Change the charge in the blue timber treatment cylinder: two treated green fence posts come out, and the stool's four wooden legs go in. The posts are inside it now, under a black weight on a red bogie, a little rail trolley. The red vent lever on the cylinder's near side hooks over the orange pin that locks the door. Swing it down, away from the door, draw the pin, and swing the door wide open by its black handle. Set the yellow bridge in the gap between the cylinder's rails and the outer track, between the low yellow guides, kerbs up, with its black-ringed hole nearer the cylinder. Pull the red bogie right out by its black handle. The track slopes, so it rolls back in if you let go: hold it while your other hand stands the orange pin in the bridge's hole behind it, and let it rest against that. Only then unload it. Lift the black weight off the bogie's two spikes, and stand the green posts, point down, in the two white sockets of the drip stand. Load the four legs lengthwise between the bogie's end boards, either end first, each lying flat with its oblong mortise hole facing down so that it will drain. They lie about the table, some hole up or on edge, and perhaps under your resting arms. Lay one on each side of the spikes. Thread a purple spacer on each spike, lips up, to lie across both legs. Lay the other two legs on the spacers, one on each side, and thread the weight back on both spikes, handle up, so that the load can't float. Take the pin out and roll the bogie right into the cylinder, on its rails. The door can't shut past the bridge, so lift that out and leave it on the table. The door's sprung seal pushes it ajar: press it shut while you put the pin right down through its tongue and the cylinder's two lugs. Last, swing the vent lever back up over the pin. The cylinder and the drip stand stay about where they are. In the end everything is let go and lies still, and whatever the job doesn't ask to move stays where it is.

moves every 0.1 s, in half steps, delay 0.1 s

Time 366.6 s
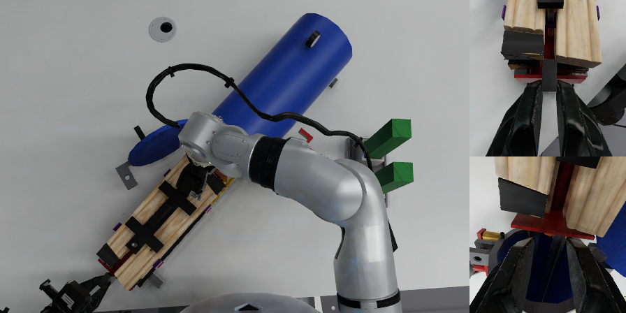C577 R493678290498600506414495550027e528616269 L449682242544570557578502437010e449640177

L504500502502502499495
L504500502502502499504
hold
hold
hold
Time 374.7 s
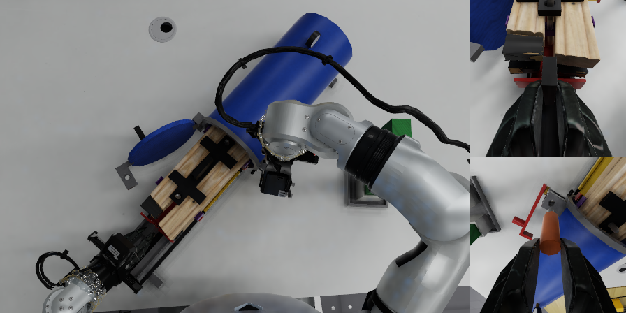C577 R518663291497600506402496518017e552605264 L467682264552556565578502437010e442654189

R500502497 L542496545509500492500
R500500497 L544496544509500492500
L551494551512502492500e494532553
L544496544509504492500e493524546
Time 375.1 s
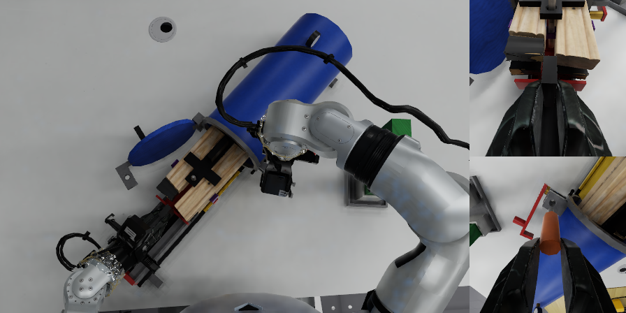C577 R519664291497600505402497518017e551604264 L474683273553550568579501438010e442660197

L547496544509504492500
L550496554511502491500
L543496542509502492500
L545496543509504495500
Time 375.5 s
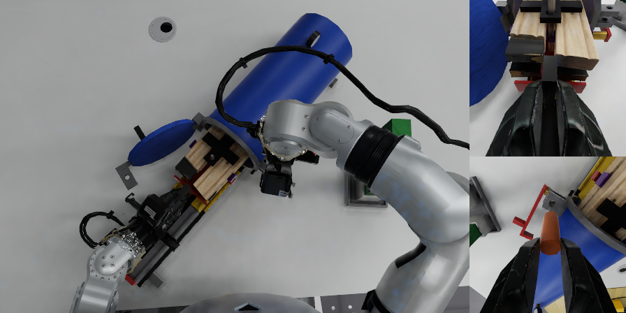C577 R519664291497600505402496518017e551604264 L481683282555545571579500438010e443665206

L551494551510504494500
L544496544509504495500
L545496543509504495500
L549494550509504495500
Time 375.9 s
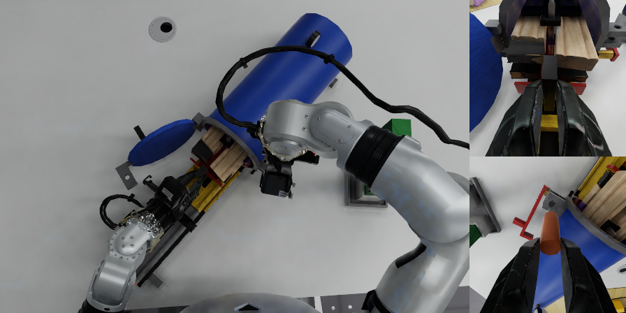C577 R519664291497600505402496519017e551604264 L488683289556540572579501438010e446670214

L543494542507504496500
L540496537506504498500
L537494536506502498500
L537494536506502498500
